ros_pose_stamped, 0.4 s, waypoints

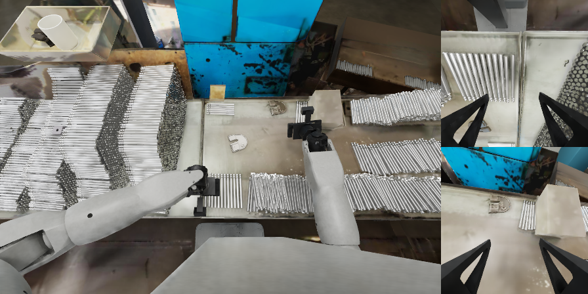R 592 -308 120, 77 -11 -63, 0 -98 17, 89. L 298 133 89, 0 -1 -100, 0 100 -1, 89. Base. Head 0 66. Camera 162 59 840, 40 0 -91, 0 -100 -1
right_pose: {position: {x: 0.5919, y: -0.3080, z: 0.1202}, orientation: {x: 0.902, y: 0.038, z: 0.424, w: 0.079}}
right_gripper: {position: 0.0889}
left_pose: {position: {x: 0.2976, y: 0.1325, z: 0.0892}, orientation: {x: -0.002, y: 1.000, z: -0.003, w: 0.001}}
left_gripper: {position: 0.0894}
base: {forward: 0.0000, left: 0.0000, turn_left: 0.000}
head: {pan: 0.000, tilt: 1.151}

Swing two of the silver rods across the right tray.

left_gripper: {position: 0.0893}
base: {forward: 0.0164, left: -0.0036, turn_left: 0.001}
